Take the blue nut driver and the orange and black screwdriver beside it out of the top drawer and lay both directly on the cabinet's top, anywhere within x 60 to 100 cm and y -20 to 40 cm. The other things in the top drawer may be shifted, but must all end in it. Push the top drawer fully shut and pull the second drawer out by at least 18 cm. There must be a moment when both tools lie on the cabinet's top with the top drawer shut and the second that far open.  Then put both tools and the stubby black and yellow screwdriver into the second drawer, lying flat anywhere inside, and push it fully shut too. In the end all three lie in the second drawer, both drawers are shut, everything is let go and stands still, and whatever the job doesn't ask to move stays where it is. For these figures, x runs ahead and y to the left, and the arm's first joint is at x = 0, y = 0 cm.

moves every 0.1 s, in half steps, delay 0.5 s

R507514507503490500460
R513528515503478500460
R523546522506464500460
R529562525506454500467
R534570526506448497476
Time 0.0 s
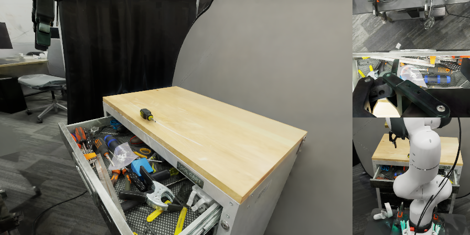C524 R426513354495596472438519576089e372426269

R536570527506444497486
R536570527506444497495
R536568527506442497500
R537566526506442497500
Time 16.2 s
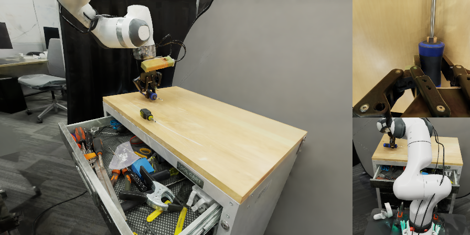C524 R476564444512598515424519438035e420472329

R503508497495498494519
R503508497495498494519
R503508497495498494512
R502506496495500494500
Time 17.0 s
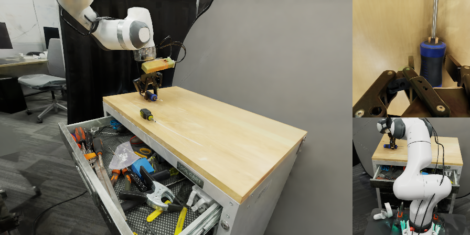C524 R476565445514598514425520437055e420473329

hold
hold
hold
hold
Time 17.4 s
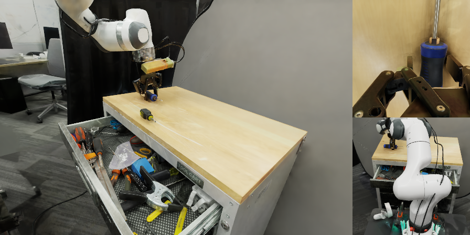C524 R476565445515598513426520436055e420473330

hold
hold
hold
R492466494
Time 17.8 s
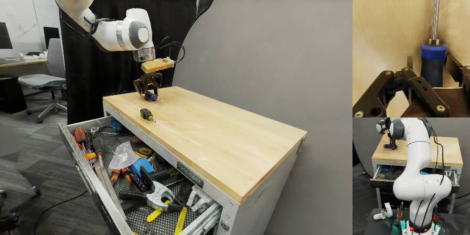C524 R477565444516598512425520437055e420473330

R486432488
R471422465500502503500
R456422440
R444438418497504506500
R435464399497506508492
R433482391497506508492
R429496389500506508494
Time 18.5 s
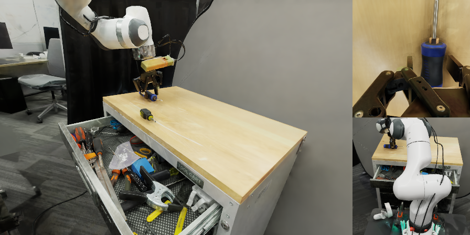C524 R476560444516598513425521437055e419470328

R439500409501504507500
R439500409504506507500
R436498406504506507500
R432498402505508509500
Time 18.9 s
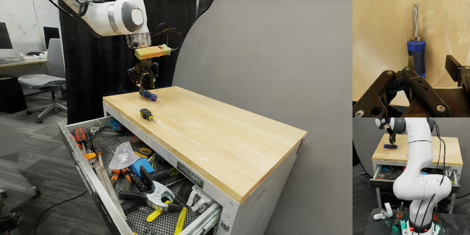C524 R472553437516598510423519439049e416461323

R443496417505506506500
R442494415505506506500
R439494412505506506500
R435494405505508506500
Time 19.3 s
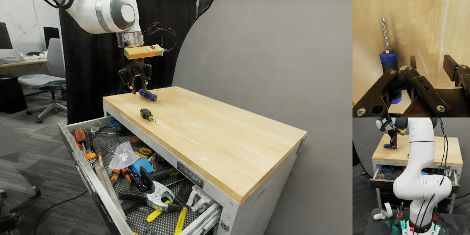C524 R465554424514599507421516440046e413450315

R444494421505506506500
R444492418505506506500
R442492415505506506500
R439494407505508506500
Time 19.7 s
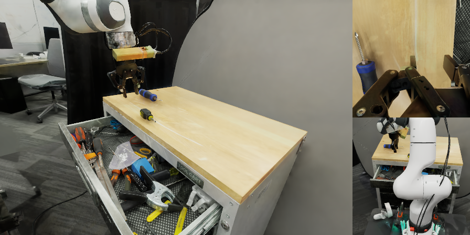C524 R458555413512599506419513443046e409443308

R448494423506506503500
R449498420506506503500
R447506418506508503500
R443512411507510505500
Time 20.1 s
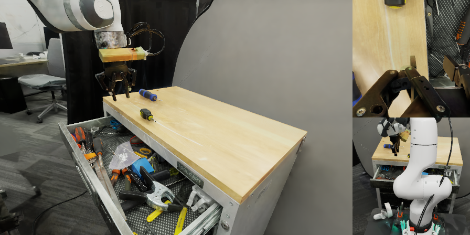C524 R452555403510599504417511445046e404437302

R454508428507508502500
R464528443507508502500
R472542458506508503500
R478554466507508505500
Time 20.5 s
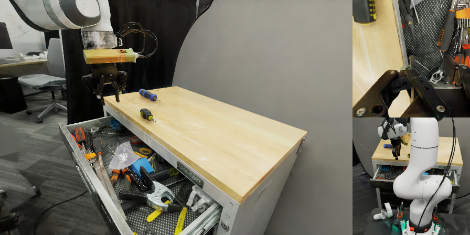C524 R445556392508600503416509447046e399433296

R481554474507508505500
R487542485506506503500
R492536494506506503500
R496530501507504502500
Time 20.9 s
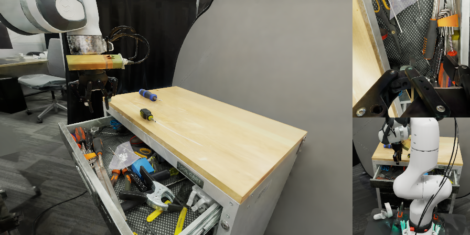C524 R440560384507600502414507450046e395431292

R500528503506504500500
R503526503506504500500
R504524502
R506522503
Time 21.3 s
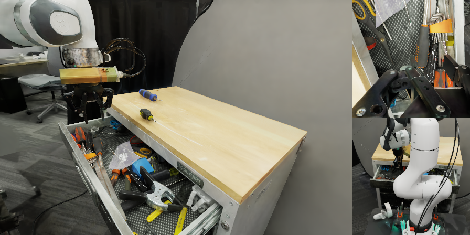C524 R438568379505600501412505452046e396432293

R506520503
R506518503
R506512503
R506508503
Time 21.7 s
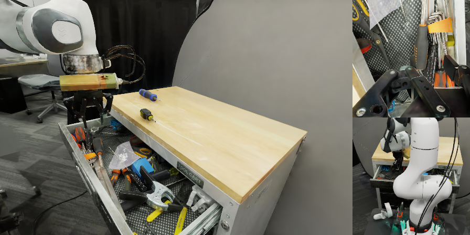C524 R437571379504600502411504454046e398433295

R506504503
R506500503
R506500503
R506500503
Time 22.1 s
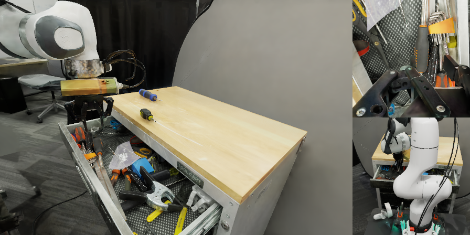C524 R437574379504600502411504454046e400434296

hold
hold
hold
hold
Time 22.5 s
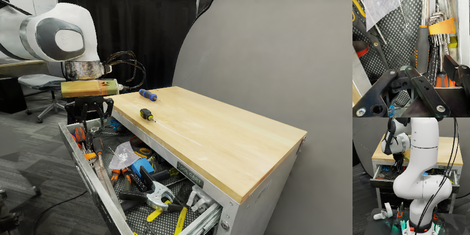C524 R437575380504600502411505454046e400434297

hold
hold
hold
R500524503
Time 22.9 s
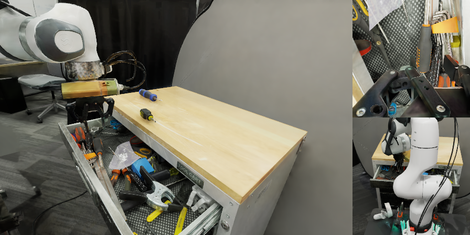C524 R438575380505600504411506454046e400434297

R500552506
R500574506
R501586507
R501568507
R504560513
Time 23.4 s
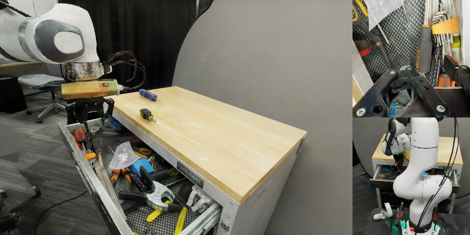C524 R438575380505600504411506454046e401435297

R505548517
R506536519
R513528520
R520520522
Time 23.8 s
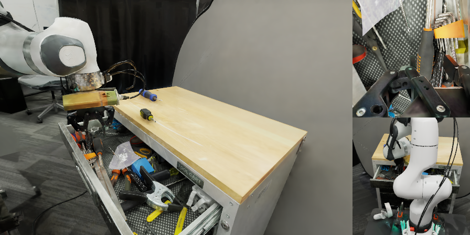C524 R438585379505600504411506454046e405437301

R519512521
R517514519
R513518518
R512520516
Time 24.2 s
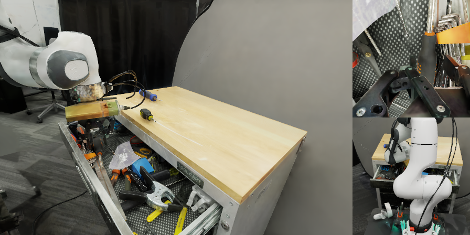C524 R438591379505600504411506454046e408441304

R511524515
R511526515
R508526515
R506520513
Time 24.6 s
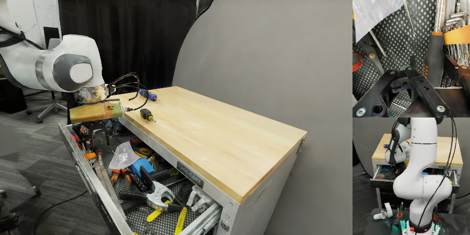C524 R440592381505600505411506455046e410442306

R505514512
R505510512
R505508512
R505508512
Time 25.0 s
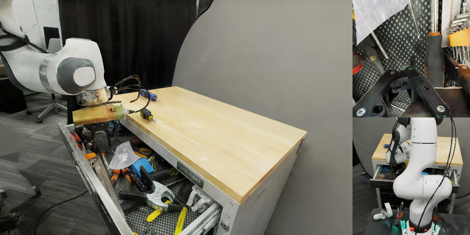C524 R441594381505600505411506455046e411444307

R505508512
R505506509
R504506507
R503502503
